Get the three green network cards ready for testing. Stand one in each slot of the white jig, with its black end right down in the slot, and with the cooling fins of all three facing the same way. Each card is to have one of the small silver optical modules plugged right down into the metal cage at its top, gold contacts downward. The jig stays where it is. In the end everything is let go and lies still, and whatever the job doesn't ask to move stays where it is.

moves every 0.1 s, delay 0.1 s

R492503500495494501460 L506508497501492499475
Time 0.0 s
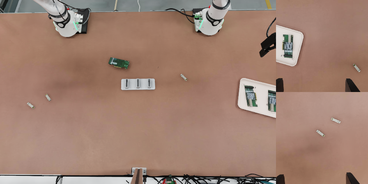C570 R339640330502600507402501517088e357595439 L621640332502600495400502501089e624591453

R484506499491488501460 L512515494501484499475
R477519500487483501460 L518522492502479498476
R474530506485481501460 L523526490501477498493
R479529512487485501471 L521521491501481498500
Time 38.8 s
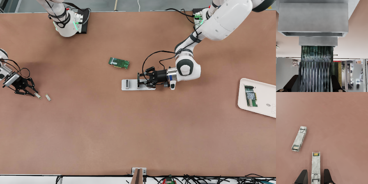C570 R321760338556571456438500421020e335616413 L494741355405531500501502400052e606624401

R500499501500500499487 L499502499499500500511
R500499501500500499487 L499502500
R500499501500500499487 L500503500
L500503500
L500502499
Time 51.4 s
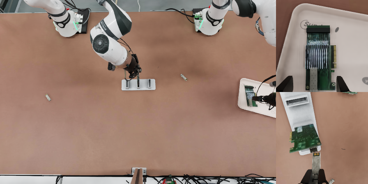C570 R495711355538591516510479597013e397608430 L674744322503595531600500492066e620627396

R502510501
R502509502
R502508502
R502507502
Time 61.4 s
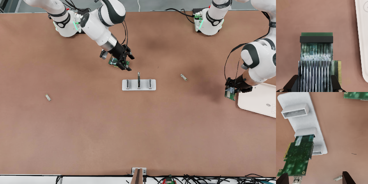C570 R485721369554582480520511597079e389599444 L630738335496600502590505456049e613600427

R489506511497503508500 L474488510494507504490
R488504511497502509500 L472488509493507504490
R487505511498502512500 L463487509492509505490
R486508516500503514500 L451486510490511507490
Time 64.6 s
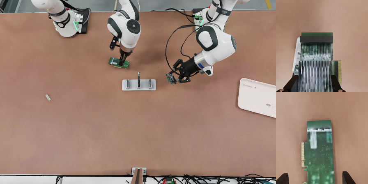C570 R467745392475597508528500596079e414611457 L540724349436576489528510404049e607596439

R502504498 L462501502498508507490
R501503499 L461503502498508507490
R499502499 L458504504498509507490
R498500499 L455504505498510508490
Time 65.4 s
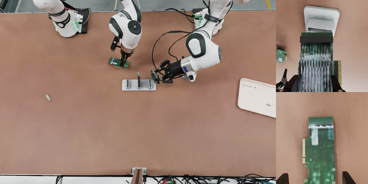C570 R468746391475597507527500596079e417613460 L518725352424565500508509401049e599601432

R499502502 L478510502500504503490
R498502501 L481508501500503503490e494509487
R498501500 L484506501500502503490e496507489
Re504504507 L486504500500502503490
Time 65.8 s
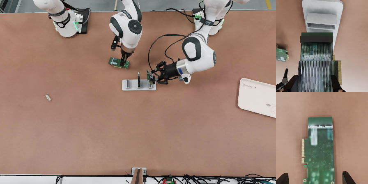C570 R468746392475596507527500596079e418614461 L512728353422563503503509400049e595604429

Re504504508 L488504499500502503490
L488503500500502503490
L488504501
R499502501 L491503501
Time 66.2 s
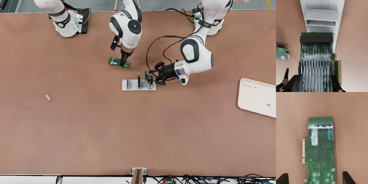C570 R468746392475597507527500596079e419614463 L509729353421561505501509400049e594605427

L493502500
L495501500
L496500500
L496500500
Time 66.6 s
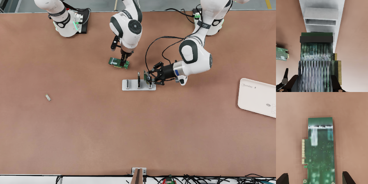C570 R467746392474596507527501596079e419615463 L508730353421561505500509400049e594606427

L497500501
L497500500
hold
hold
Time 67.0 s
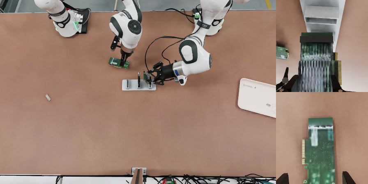C570 R467746392475596507527500596079e419615463 L507729354421560505500509400049e594606427

hold
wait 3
L500505500
L500509500
L500512500
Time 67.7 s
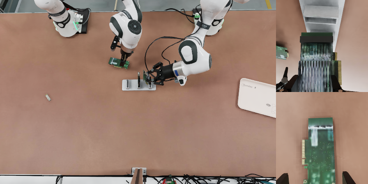C570 R467746392474596507527500596079e419615463 L507730353420560505500509400049e594606426

L499513500
L499510499
L499507499
L500506499
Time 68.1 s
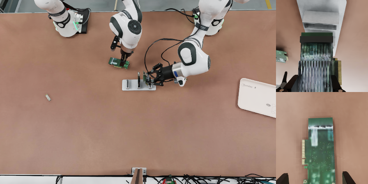C570 R467746392474596507527500596079e419615463 L507733354420560505500509400049e592608425

L500505499
L500505500
L500505500
L500504500
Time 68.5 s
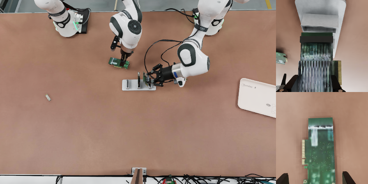C570 R467746392474596507527500596079e419615463 L507735353420560505500509400049e592609424

L500503500
L500502500
hold
hold
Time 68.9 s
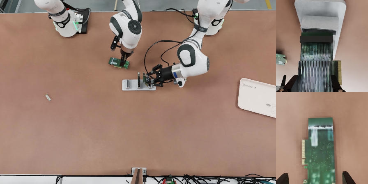C570 R467746392474596507527500596079e419615463 L507736353420560505500509400049e591609423

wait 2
L500500498
L500499496
L500499495
L500499494
L500500496
L501501497
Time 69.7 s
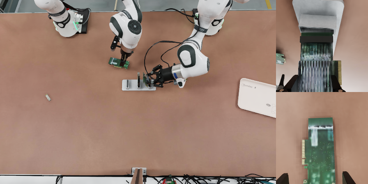C570 R467746392474596507527500596079e419615463 L507735352420560505500509400049e591610423

L500501498
hold
L500501499
L499501500
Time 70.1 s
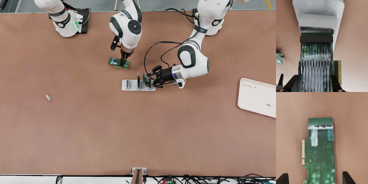C570 R467746392474596507527500596079e419615463 L507735351420560505500509400049e591610423

L499502500
L499502501
L499503501
L498503502
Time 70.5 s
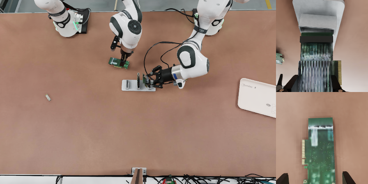C570 R467746392474596507527500596079e419615463 L506736351420560505500508400049e591610422

L498503502
L498503502
L499503502
L499503503500500500490
L501503503500500502490
L502503503500500503490
L503503504499500505490
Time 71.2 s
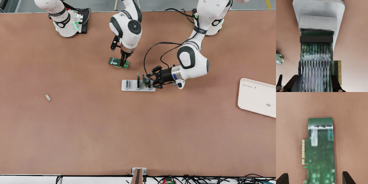C570 R467746392474596507527500596079e419615463 L506736351420559505500509400049e591611422

L504503504499500506490
L504503504499500505490
L504503505
L503503505
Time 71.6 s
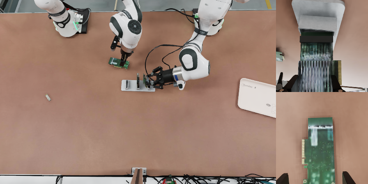C570 R467746392475596507527500596079e419615463 L507736351417555505499508400049e591612420

L503503505
L503503505
L503503505
L503503505
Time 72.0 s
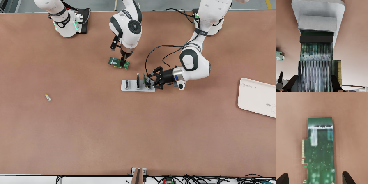C570 R467746392475597507527500596079e419615463 L507736351416554505499508400049e591612420

L503503505
L503503505
L503502505
L503502505
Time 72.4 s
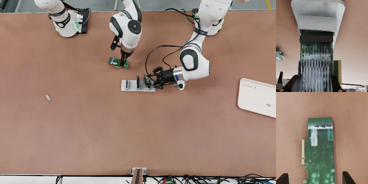C570 R467746392475597507527500596079e419615463 L507736351416554505499507400049e591612420

L503502505
L503502505
R491511503 L504502505500499500490
R481521506 L504502505500499501490
R481521506 L504502505
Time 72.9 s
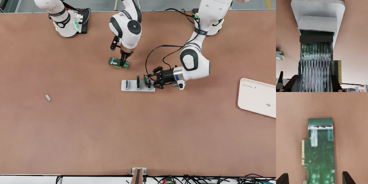C570 R467747392475597507527500596079e419615463 L507736351416553504500507400049e591612420

R483526506 L504502504500500502490
R488526504 L505502503500500503490
R491526502500501500500 L505502503500500503490
R493522499 L504502503
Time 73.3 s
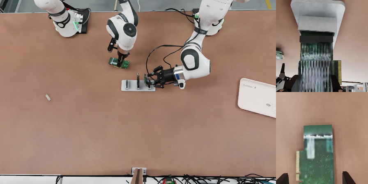C570 R462754394475597507527500596079e419615463 L507737352415552503500506400049e592611420

R494520496 L504502503500500504490
R496520494 L505502503500500505490
R497519493 L505503503499500506490
R497518493 L505503502499500507490
